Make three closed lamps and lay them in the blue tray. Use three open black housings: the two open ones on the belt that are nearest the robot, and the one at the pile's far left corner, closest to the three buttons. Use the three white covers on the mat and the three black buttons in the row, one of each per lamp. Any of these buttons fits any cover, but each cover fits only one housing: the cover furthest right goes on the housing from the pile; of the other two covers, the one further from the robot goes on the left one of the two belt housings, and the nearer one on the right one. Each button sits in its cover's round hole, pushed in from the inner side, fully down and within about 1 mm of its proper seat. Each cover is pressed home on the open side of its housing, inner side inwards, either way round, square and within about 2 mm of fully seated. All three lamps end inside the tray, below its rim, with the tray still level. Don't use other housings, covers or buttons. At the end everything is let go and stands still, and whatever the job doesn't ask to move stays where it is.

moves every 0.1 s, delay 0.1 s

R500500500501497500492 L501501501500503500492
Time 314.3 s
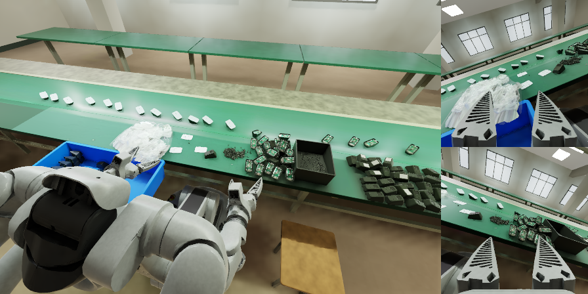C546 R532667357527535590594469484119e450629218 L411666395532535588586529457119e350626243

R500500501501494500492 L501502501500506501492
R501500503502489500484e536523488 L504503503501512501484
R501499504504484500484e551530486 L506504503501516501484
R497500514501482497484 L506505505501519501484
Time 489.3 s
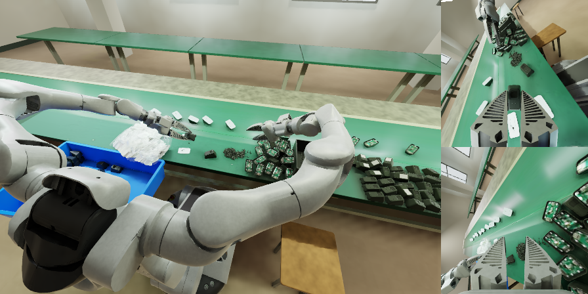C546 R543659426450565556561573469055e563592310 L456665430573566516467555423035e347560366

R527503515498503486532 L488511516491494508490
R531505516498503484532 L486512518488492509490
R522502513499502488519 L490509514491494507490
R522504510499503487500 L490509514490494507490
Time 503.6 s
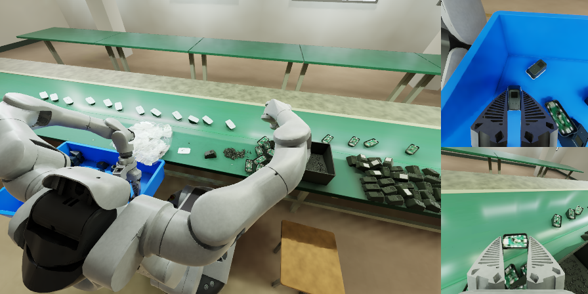C546 R600673449551571549580482443072e551595328 L386713358498589454400500503034e346574370

L501502500500500500511
L502501500500500500508
hold
hold
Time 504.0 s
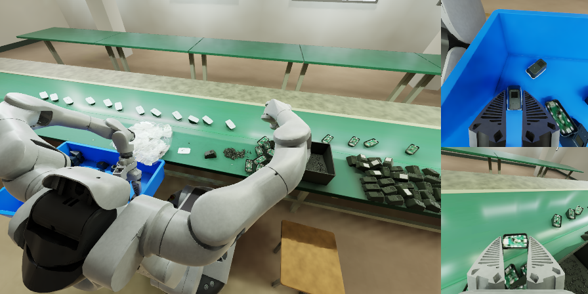C546 R600673449551571549580482443072e551595328 L386713358498589454400499503044e346574370

hold
hold
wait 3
R496497500501498502490 L500494500
R492493501502497505490 L500488500
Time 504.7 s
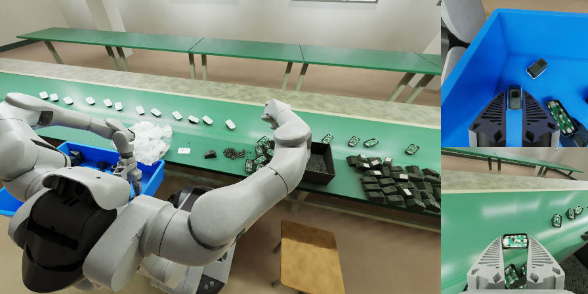C546 R599673449550571549581482443072e552594327 L386713358498589454400499503044e346574370

R487484501503495509490 L500476500
R481477502504493512490 L500467501
R479473501504491514490 L507462509504501498500
R478472501505491515490 L512462515507502498500
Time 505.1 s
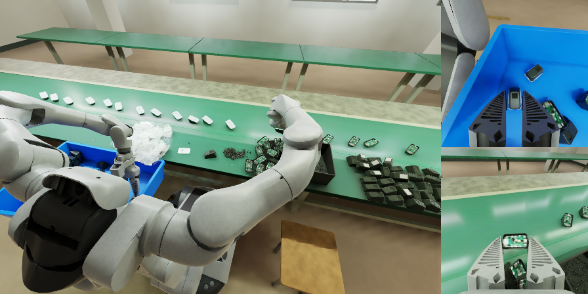C546 R592668450535575556587496450072e555591323 L386704358498589454400499503044e343570367

R482474501504493514490 L518467521510502497500e494476485
R486478500504494512490 L520473524511502497500e498475489
R487480501503494510490 L521474528512503497500
R487482500503495509490 L520476526512503497500
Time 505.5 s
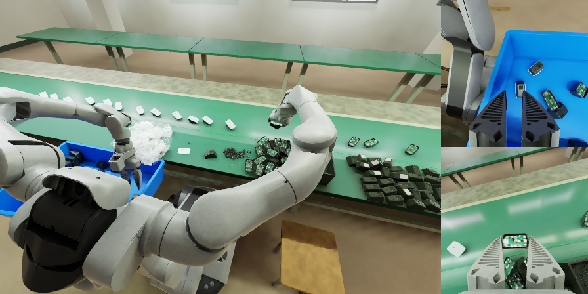C546 R582659450513577563591516461072e558587320 L393692365500594465400502505044e340562361

R486483499503495509490 L519477526512503497500
R484485498502495510490 L520477526512503497500e502480492
R494490498501497506490e498503503 L512485517508502499500e505482496
R487495497501497506490e500505501 L511484518508503499500
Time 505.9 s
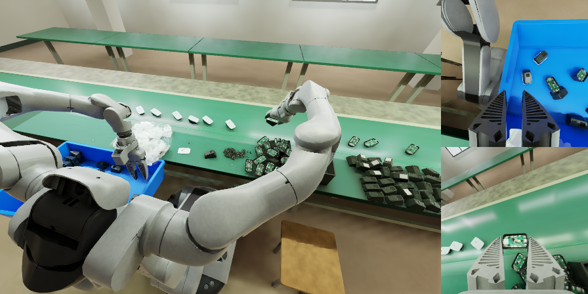C546 R575652451498575566590530468072e558586320 L401683374503598479401505509044e339556357

R477503492500496509490 L516481521510503498500
R472502490499496511490 L521477525512503497500
R482500494500498507490 L513486516508502498500
R482502493500498507490 L512486517508502498500
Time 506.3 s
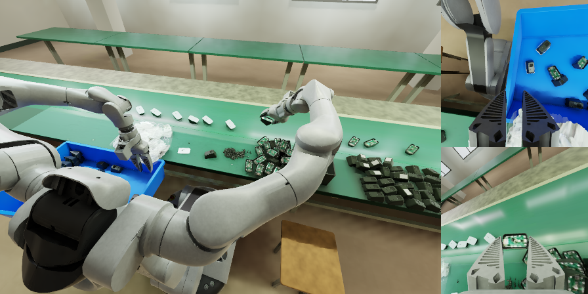C546 R566651448486574566587541473072e558587320 L407677381505599491401507513044e340551355

R472502491500496509490 L517481521510503498500e504486494
R465503489499496511490 L521477525512503497500e505484494
R479503493499498507490 L512485517508502499500
R480504492500497507490 L512484516507502498500
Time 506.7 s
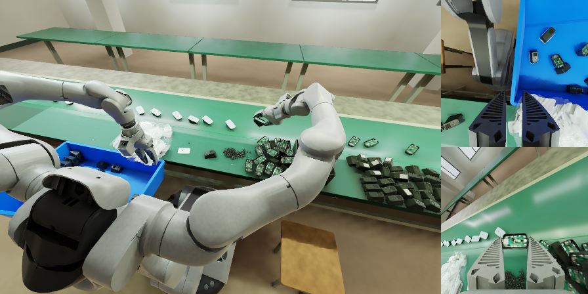C546 R556651446475571565583551477072e559588318 L413671387508600502402508517044e341548353

R471503491500496510490 L516481520509503498500
R465504488499496512490 L520477525512503497500
R479503492499498507490 L512486515508502498500
R479503492500497507490e501511497 L513485515508502498500
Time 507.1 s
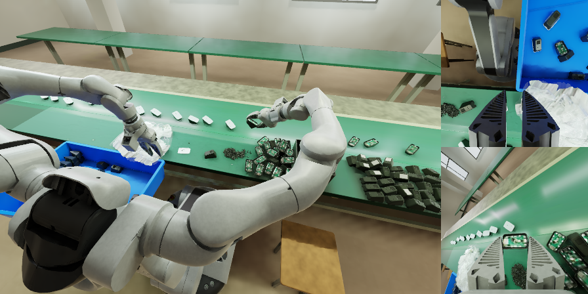C546 R544652442462567563576562480071e560591316 L420663395512598514403509521044e342544352

R471502491500496510490e501513497 L517480521510502498500
R466511486498496511490 L520477524511503498500
R479507491498498507490 L512486515507502499500
R479504492499497507490 L512486515507502498500
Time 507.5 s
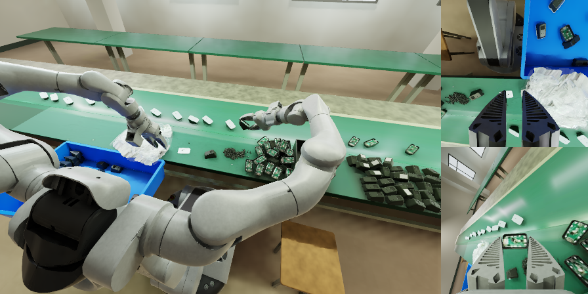C546 R533652439451562561569571483071e561595315 L426656402515596525404509525044e343541351

R471502491500496510490 L517481520510503498500
R464504490500496512490 L520476524512503497500
R478504493500498507490 L512486515508502498500
R480504493499498507490 L513485515507502498500
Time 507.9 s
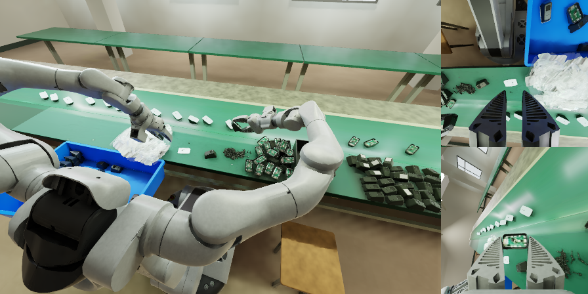C546 R523652436441556559560579486071e561598314 L432650409519592535405509529044e344539350

R472501492500497510490 L518480520510502498500
R464503489500495511490 L520477523511502498500
R477504493499497507490 L512488513507502499500
R478503494499498507490 L512488514507502499500
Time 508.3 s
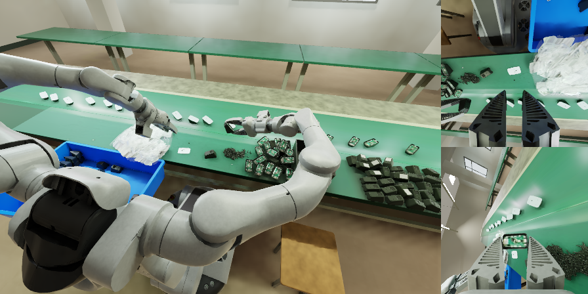C546 R511652433431547555550586489071e561602313 L439642416523586546406508532044e347537350

R470502491500497510490 L516482519509503498500
R464504489500495512490 L520478522511503497500
R479504493499497507490 L512487514507502498500
R479506493499497506490 L513488513507502498500
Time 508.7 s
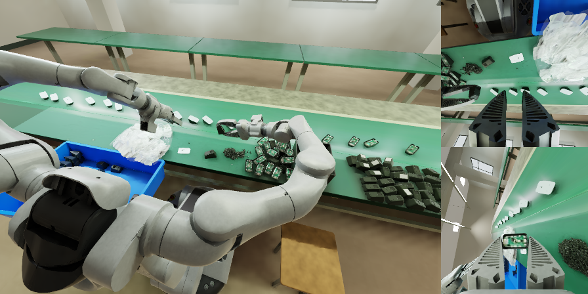C546 R500652430423537552538592490071e560606313 L445635424527579555407506536044e349535351

R474503492500497508490 L517482519509502498500
R467504490499496510490 L520479521511503498500
R479503494499498506490 L512487514507502499500e503504507
R486503497500499504490 L513487514507502498500e502506508
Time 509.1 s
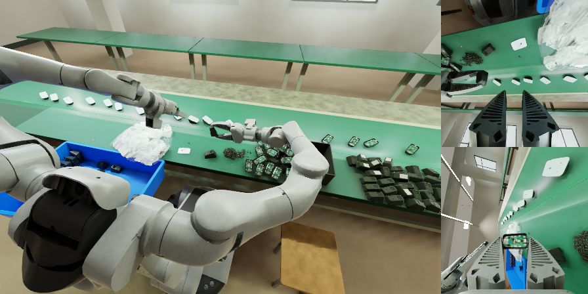C546 R491653427418530549530595491071e559609314 L451629430531571563408505540044e351534352

R488501497500499504490 L515485519509502498500
R488502496500498504490 L519482521510503497500
R492502498 L519488516510506495513
R497503499 L519495512510509494513
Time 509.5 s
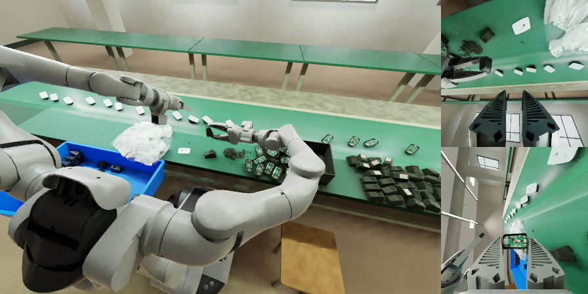C546 R486653425415524547523597491071e558612314 L459621437537560571411503545046e352536355

R500503499 L513512500507512492508
R500502499 L508522491504514491500
R500502499 L505527486503515490500
R500502499 L505526486503515490500e464552496
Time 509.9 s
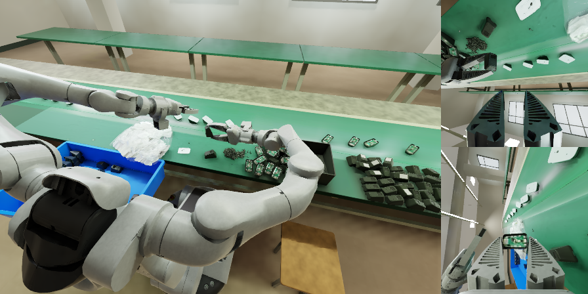C546 R485653425415524547523597491071e557612315 L465625437556548568421506561056e344548357

R500502499 L504528485502515490500
L502530487502515491500
L502530489503515491500
L503529490503515490500
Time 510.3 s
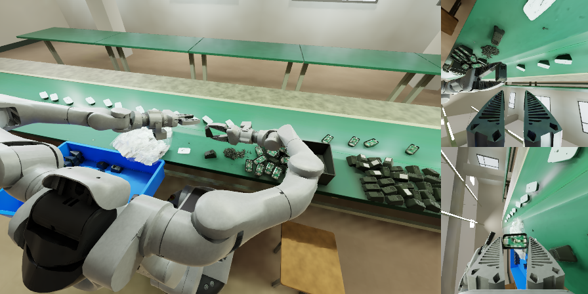C546 R485653425415524546523597491071e557612315 L468635431577535554440512579056e334565356

L502531489503514491500
L501531490502512493500
L501524491501509495500
L502521492501508497500
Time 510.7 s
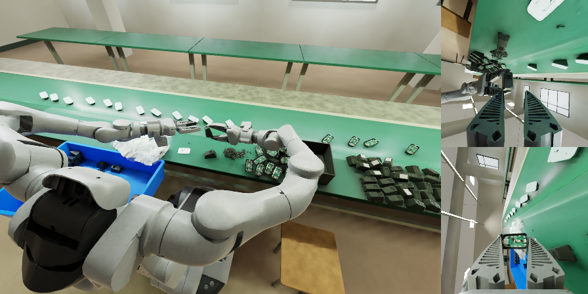C546 R485653425415525546523597491071e557612315 L470644427589522539457514589056e336574361

L502517493502507497500
L502516494502506497500
L501514494501506498500
L501512494500505499500
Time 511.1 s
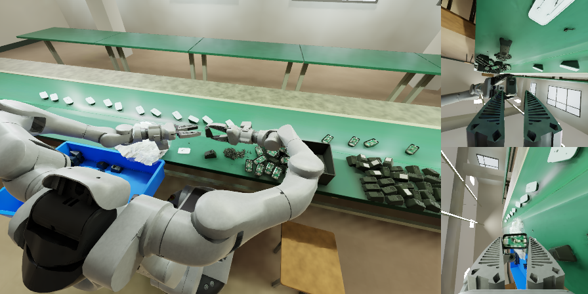C546 R485653425415525546523597491071e557612315 L471649425594517531467514593056e341578367

L500508497500503499500
L500506498500502499500
L500506499501502499500
L501506499501502498500
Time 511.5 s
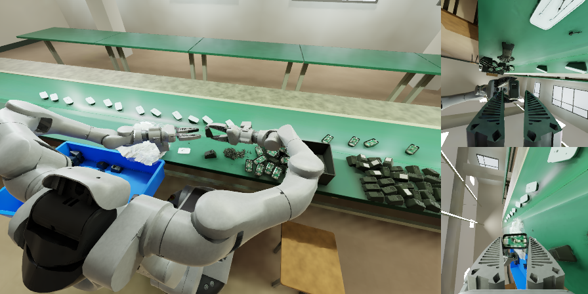C546 R485653425415525546523597491071e557612315 L472652424595515526472514595056e344580369

L501507498500503498500
L500507498
L499504500
hold
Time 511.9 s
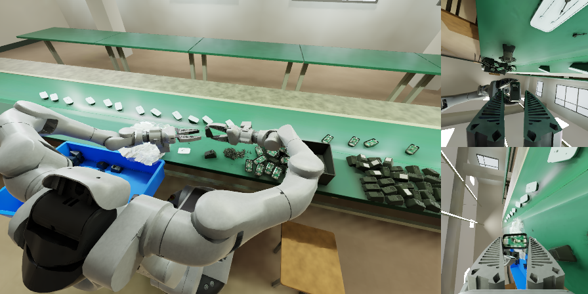C546 R485653425415525546523597491071e557612315 L472654423596513523475514596056e346582372

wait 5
L505501501
L510502503
L515503504
L515504503
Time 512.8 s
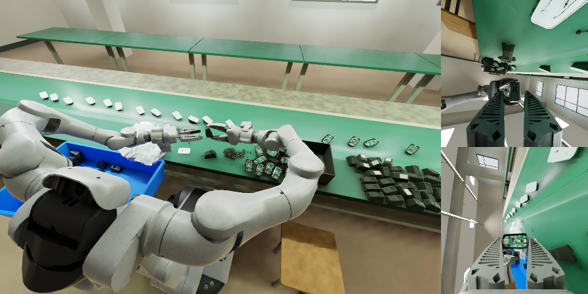C546 R485653425415525546523597491071e557612315 L474654424596513523475514596056e348582373

L513504502
L508503501
L507503501
L507502502
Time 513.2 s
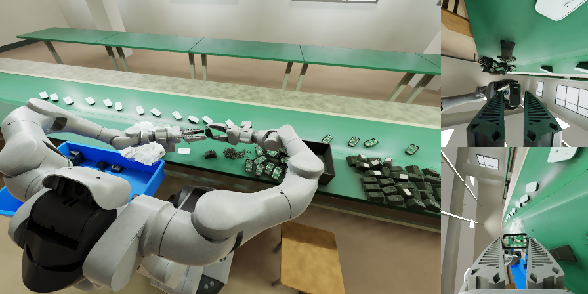C546 R485653425415525546523597491071e557612315 L479654425596513523475514596056e352583376

L507502502
L506502501
L504502501
L504501501
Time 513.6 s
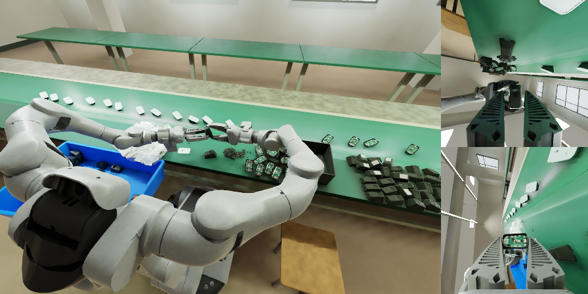C546 R485653425415525546523597491071e557612315 L481655425596513523475514596056e354583377

L505501502
L504501502
L502502501500499500492
L500501501500499500492
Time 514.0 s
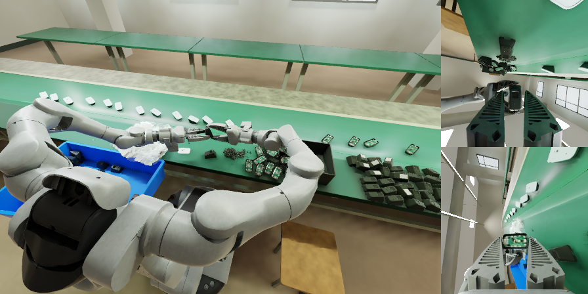C546 R485653425415525546523597491071e557612315 L483655426596513524475514596054e355583377

L501500499500500500484
L501500498500501500484
L501500498500501500484
L501500499500500500486
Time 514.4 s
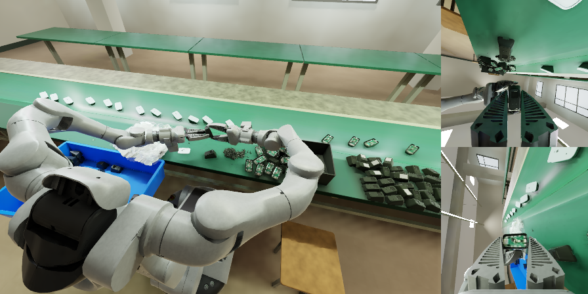C546 R485653425415525546523597491071e557612315 L483655426596513524474514596035e355583378

L501500499500500500492
L500501499500500500492
L500501499500500500492
hold
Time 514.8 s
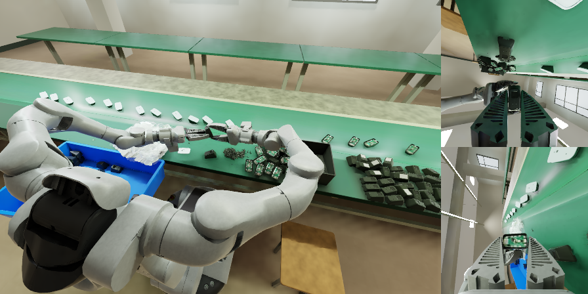C546 R485653425415525546523597491071e557612315 L483655426596513524474514596034e355583378

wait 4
R500500500500500500517
R500500500500500500517
R500499500500500500514
hold
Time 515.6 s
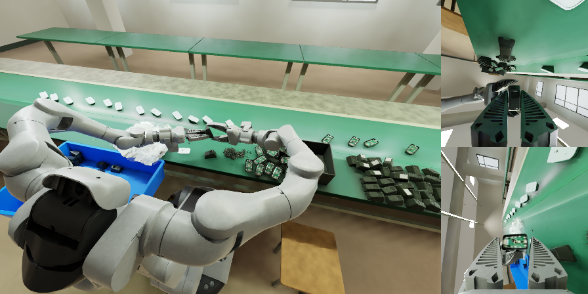C546 R485653425415525546523597491084e557612315 L483655426596513524474514596034e355584378

hold
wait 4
R503499499 L495499500
R506498497 L491498498
R512497494 L485497497498499500490
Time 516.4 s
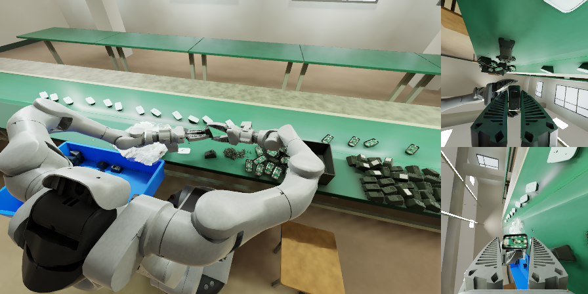C546 R486653425415525546523597491086e558612314 L482655426596513524474514596034e354583377

R518496491 L483497497495497501490
R520495491 L486498500490494501490
R520495492 L490497503486491500490
R515497495 L493498503485490500490
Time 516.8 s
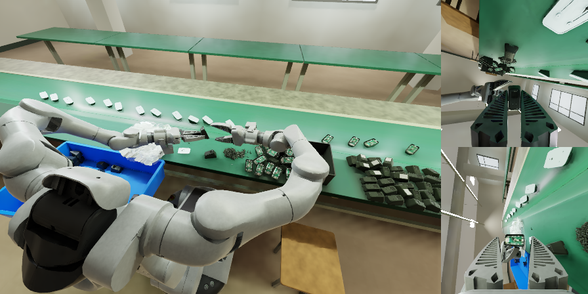C546 R492651422415525546523597491086e559611312 L476656424595517528469524592034e348581373

R511499498501501499500 L494499502484490501490
R506500499 L495499502484490501490
R503500500 L495498502484490500490
L495499502484490500490
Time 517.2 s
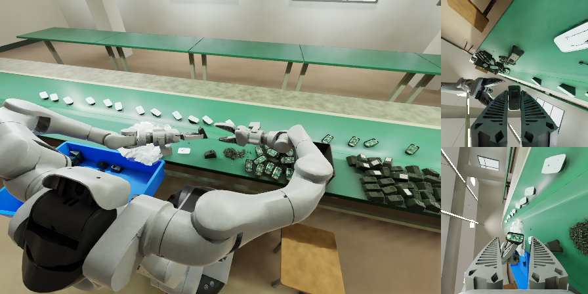C546 R495650421415525547524597492086e560610311 L474657425590525536456544578034e343578368

L495500502484490501490
L495499501484490501490
Re501494500 L496499501484490501490
Re502493500 L496498501484490500490
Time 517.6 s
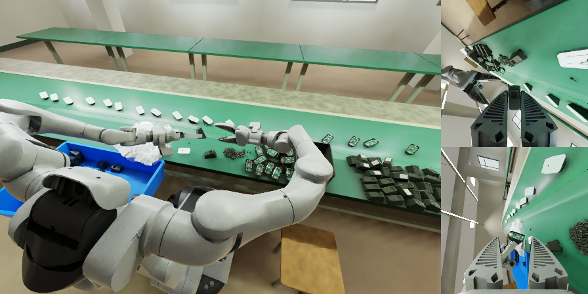C546 R495650421415525547524597492086e560610311 L471659425584534542446558561034e340575365

R499498501 L496497501484491500490
R498499500 L496498501484491500490e501486497
L497498501485490501490e504484499
L495498501485490501490
